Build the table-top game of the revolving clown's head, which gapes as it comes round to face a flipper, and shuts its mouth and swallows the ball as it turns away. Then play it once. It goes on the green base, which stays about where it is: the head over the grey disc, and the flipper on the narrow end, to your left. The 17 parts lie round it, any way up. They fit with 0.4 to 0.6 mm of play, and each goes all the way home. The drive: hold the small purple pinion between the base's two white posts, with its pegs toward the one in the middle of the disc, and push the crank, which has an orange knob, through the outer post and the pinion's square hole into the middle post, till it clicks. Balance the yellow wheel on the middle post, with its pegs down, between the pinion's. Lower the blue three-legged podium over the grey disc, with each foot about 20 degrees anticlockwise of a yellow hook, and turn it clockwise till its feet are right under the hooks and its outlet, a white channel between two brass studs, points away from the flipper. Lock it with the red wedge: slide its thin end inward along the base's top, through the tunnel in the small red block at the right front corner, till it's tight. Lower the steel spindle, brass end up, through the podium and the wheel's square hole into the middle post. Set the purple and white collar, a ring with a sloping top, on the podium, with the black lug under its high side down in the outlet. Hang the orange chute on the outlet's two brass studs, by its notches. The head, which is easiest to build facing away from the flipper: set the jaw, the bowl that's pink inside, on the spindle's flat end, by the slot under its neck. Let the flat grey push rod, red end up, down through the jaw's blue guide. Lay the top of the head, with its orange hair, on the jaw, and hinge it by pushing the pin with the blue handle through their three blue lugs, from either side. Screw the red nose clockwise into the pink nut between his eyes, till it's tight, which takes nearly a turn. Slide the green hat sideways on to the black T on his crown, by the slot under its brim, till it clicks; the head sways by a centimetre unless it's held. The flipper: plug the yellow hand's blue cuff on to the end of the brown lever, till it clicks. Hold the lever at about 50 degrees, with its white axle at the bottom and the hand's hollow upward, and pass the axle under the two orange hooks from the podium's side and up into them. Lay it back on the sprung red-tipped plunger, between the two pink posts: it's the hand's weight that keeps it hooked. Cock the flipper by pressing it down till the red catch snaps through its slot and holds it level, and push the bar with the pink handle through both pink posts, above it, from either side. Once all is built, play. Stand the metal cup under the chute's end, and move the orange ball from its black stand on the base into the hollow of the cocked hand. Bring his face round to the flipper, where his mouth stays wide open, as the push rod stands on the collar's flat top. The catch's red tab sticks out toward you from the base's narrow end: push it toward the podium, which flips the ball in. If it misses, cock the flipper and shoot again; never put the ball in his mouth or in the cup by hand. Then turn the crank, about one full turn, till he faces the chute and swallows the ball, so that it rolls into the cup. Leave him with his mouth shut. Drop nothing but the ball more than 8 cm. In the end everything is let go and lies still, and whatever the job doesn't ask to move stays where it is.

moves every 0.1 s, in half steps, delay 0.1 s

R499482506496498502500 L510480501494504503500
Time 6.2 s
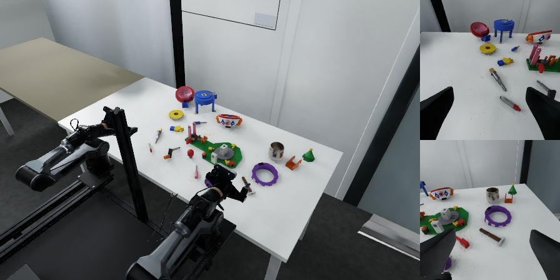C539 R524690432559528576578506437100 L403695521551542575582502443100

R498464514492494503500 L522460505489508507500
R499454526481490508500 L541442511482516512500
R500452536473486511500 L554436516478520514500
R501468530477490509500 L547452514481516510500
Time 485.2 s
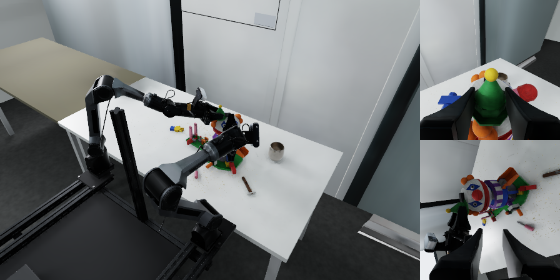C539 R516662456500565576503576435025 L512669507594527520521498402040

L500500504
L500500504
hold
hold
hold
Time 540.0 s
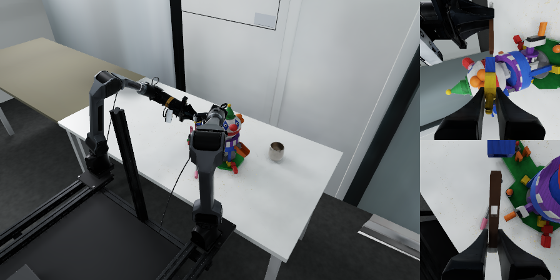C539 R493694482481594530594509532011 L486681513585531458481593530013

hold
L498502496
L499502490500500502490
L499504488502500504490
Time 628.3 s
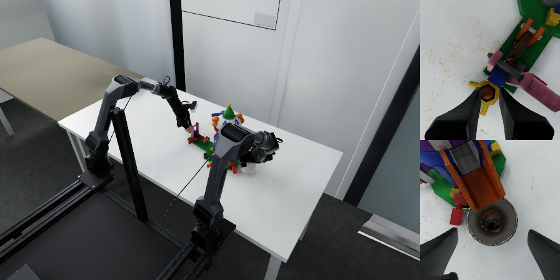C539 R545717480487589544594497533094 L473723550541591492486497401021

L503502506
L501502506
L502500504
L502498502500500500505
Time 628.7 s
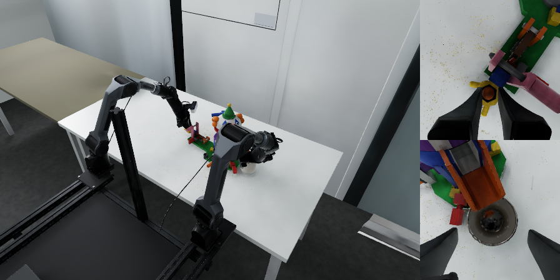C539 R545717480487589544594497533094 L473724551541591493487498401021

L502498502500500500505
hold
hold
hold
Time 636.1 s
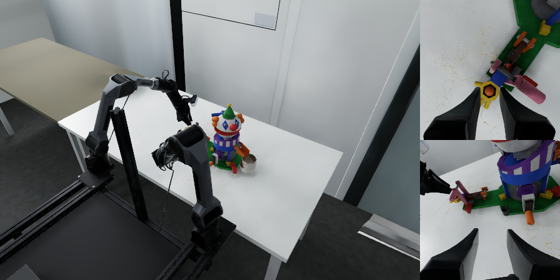C539 R478706485542554572573527437037 L474715551541591493487498401025

R549560478486508468500
R550556482485506470500
R552550490487504472500
R551544492489504475500
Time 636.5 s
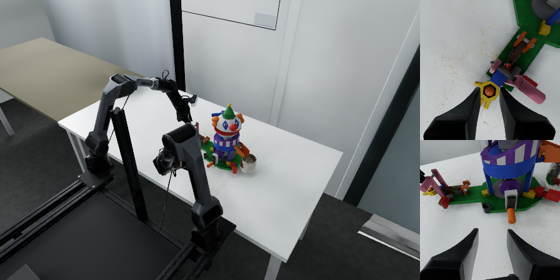C539 R485716482553554566573511433037 L474715551541591493487498401025

R543538493491502477500
R533526494494502481500
R528520499496500485500
R526516503497500490500
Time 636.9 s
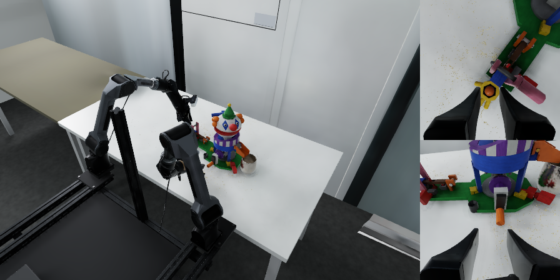C539 R489721482557552563573502432037 L474715551541591493487498401025

R526516505499500492500
R522516505499500492500
R522516505497500492500
R520516502497500492500
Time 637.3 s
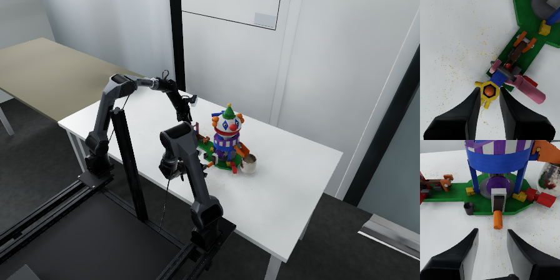C539 R492723483559551563573501432037 L474715551541591493487498401025

R520514504497500494500
R514512504499500494500
R510508501
R504506500
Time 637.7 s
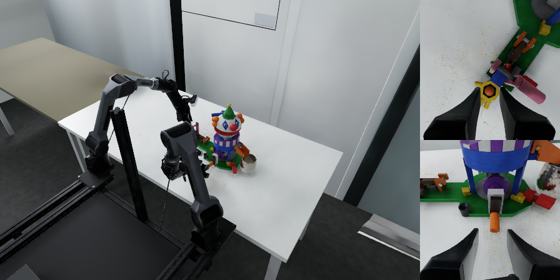C539 R494724484560551562573499431037 L474715551541591493487498401025

R504504500
R504504500
R504504500
R504500500
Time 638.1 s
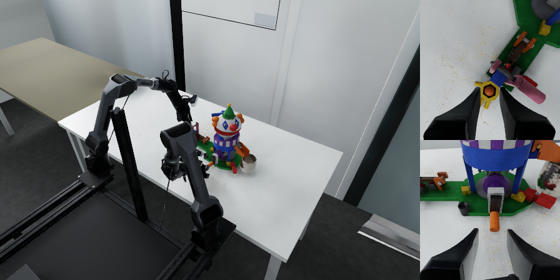C539 R494725483560551562573498431037 L474715551541591493487498401025

hold
hold
hold
hold
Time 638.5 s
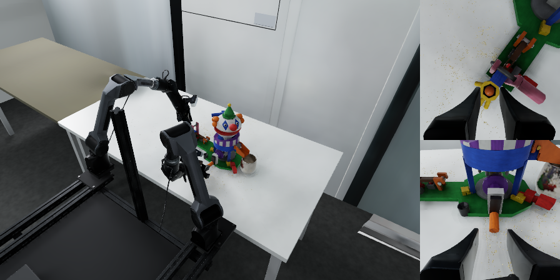C539 R495724484560550562573498431037 L474715551541591493487498401025

hold
R511510507
R520518514
R518516514
R514514516
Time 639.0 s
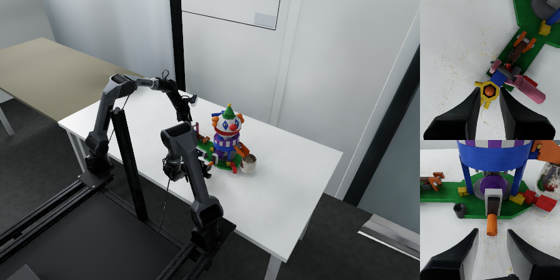C539 R498726485561549562572497431037 L473715551541591493487498401025

R510512517
R508512517
R506512515500498500500
R503512510
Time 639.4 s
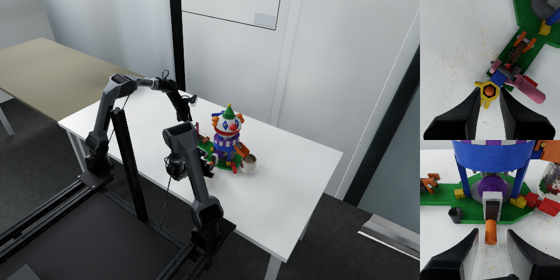C539 R500728488561549562573497431037 L473715551541591493487498401025

R503512510
R505508511
R507508513
R503506508500500502470
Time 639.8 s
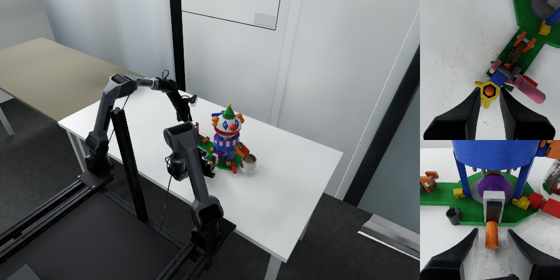C539 R501729489561549563573496432037 L473715551541591493487498401025

R500504504500500502470
R498502502500500502485
R498502502500500502493
R498502500500500502493
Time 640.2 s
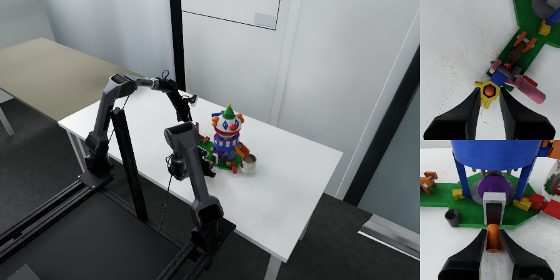C539 R501729490561548563573496432015 L473715551541591493487498401025

R498502500500500502493
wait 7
R507500495496500502490
R513498489
R520496484
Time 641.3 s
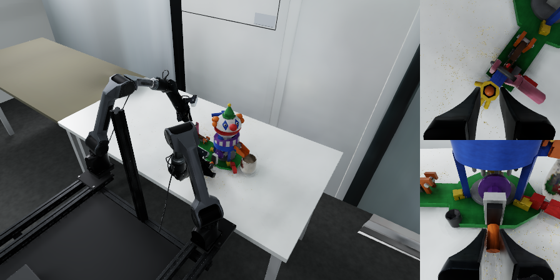C539 R501729490560549563573497432015 L473715551541591493487498401025

R527494479
R529490479
R526486481
R524482485
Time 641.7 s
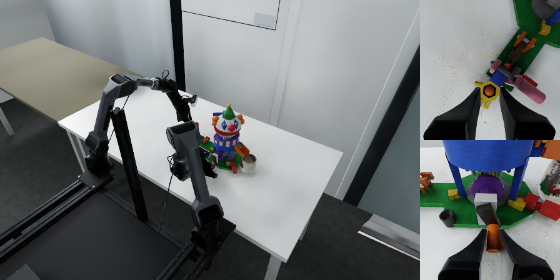C539 R504729487559551563574498432015 L473715551541591493487498401025

R524478487
R519474488
R517470490
R517466492501500494490
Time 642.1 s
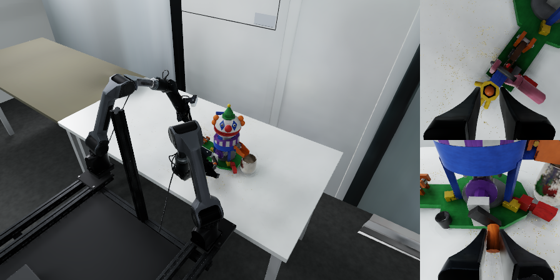C539 R505727486559552562573498432015 L473715551541591493487498401025

R513464493503500494490
R508462497503500494490
R504460500503500494490
R504466500505500495490
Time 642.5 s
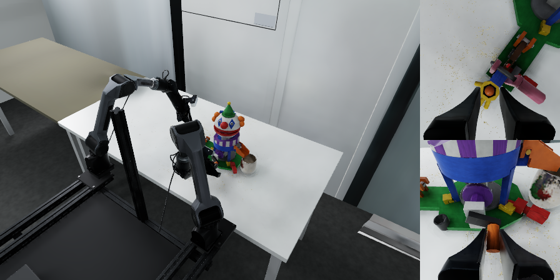C539 R506724485559553561573497432015 L473715551541591493487498401025

R502474502505498495490
R502478504505498495490
R502478504505498495490
R502480504505498495490
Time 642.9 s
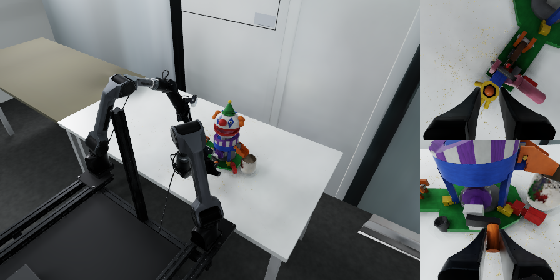C539 R506724485559553561573497432015 L473715551541591493487498401025

R502480504505498495490
R502480504505498495490
R502484504504500496490
R502486504
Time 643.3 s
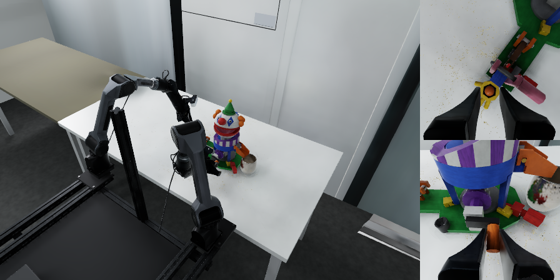C539 R506722485559552561573497432015 L473715551541591493487498401025

R502490504
R502492502
R502494502
R502494502
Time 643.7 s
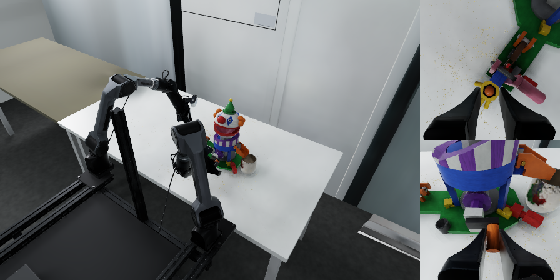C539 R506722485560552562573497432015 L473715551541591493487498401025

R502496502
R502496502
R502496502
R500496502
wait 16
R498492504
R497484506502498498490
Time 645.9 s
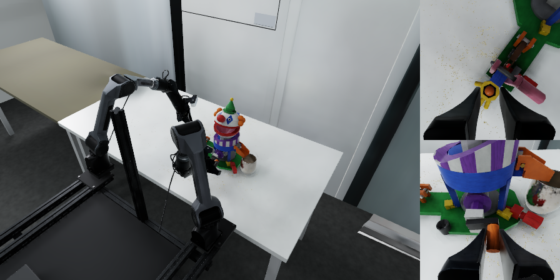C539 R506721485560551562573497432015 L473715551541591493487498401025

R495480507
R493478507
R491480509
R491482509
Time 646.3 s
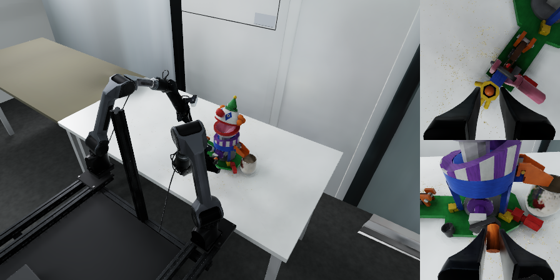C539 R505718486560550563573498432015 L473715551541591493487498401025

R491488509
R491490507
R491492509
R489492511
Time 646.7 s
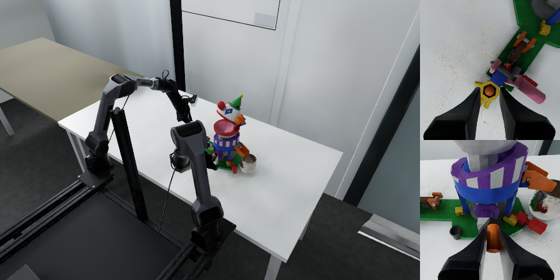C539 R503716488560550563573497432015 L473715551541591493487498401025

R487494511
R486496513
R489496511
R486498513
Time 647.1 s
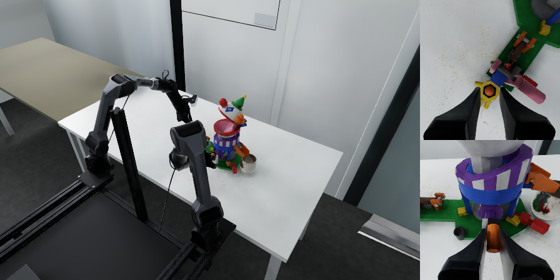C539 R502715489560550562573497432015 L473715551541591493487498401025

R484500514
R486500513
R489500511
R493500507
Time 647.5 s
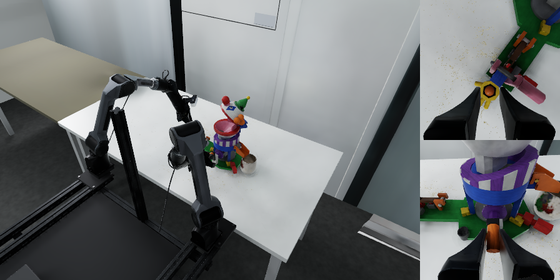C539 R501715490561550562573497431015 L473715551541591493487498401025

R493500507
R493500505
R493500505
R493500505
R495500505
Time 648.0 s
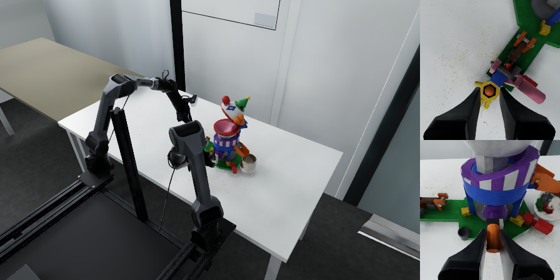C539 R500715490561550562573496432015 L473715551541591493487498401025

R496500504
R496500504
hold
hold
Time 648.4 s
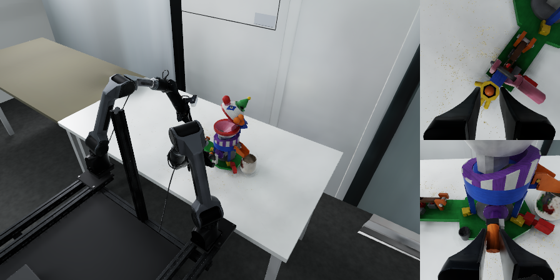C539 R500715491561550562573497432015 L473715551541591493487498401025

hold
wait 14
R493504507498498500490
R484510514
R484514514
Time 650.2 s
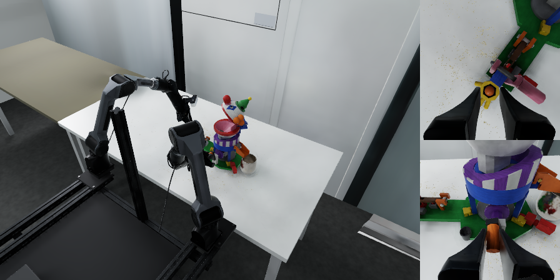C539 R499716492560550563573497432015 L473715551541591493487498401025

R488516513
R491518511
R493520509
R493522507
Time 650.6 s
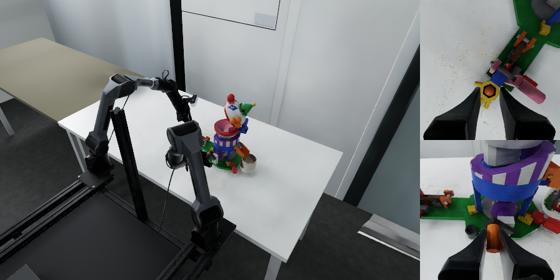C539 R497718493560549563573497432015 L473715551541591493487498401025

R495526507
R497528506
R500528504
R500528502
